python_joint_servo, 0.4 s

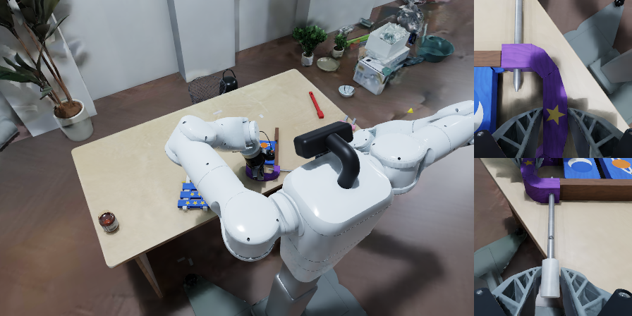R joints -15 -5 -35 -106 49 -6 20, 304 -247 18, 35 61 -71, 86 -50 0, 17. L joints -3 -81 40 -79 -48 14 -42, 367 -58 25, -16 -27 -95, -86 50 0, 23. Camera -277 364 1099, 56 -27 -78, -43 -90 0
right.servo_j([-0.261, -0.080, -0.611, -1.846, 0.849, -0.112, 0.341])
right.gripper.move(0.017)
left.servo_j([-0.058, -1.410, 0.690, -1.383, -0.846, 0.239, -0.726])
left.gripper.move(0.023)

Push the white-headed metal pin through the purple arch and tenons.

right.servo_j([-0.259, -0.103, -0.608, -1.853, 0.860, -0.095, 0.321])
right.gripper.move(0.000)
left.gripper.move(0.000)
